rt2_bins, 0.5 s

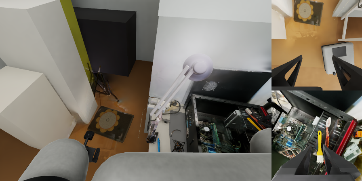R 392 -597 234, 45 11 -88, 25 -97 1, 34. L 297 317 37, 33 -6 -94, -17 -99 1, 89. Base. Camera 65 62 790, 70 0 -72, 0 -100 1

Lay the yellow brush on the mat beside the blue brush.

0 125 116 120 129 128 125 159 128 128 128 128 128 128 2 128 128 128
